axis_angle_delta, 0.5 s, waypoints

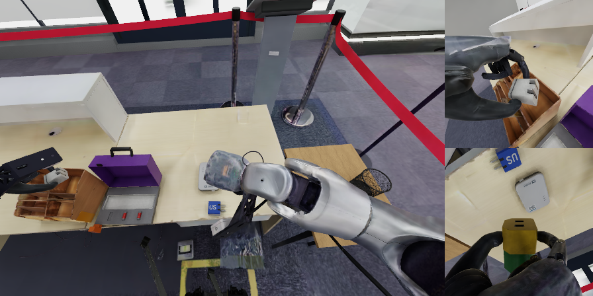R 419 -25 217, 52 0 -85, 39 89 24, 41, tips 72 93 130, 61 146 131, 38 110 68, 21 117 74, -1 120 70. L 467 508 183, 16 -24 -96, -82 -57 0, 40, tips 54 -96 136, 44 -151 138, 17 -116 74, -1 -125 83, -22 -128 77. Camera 227 -33 638, 58 1 -82, -3 -100 -3

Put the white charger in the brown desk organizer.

right position: 0.0 0.0 0.0; gripper: 2.9; thumb: 0.0 -0.1 0.0; index: 0.0 0.0 0.0
left position: 0.1 0.8 -2.1; rotation: 0.81 0.51 0.29 2.0; gripper: 2.7; thumb: 0.0 0.1 0.0; index: 0.0 0.0 0.0; middle: 0.0 0.0 0.0
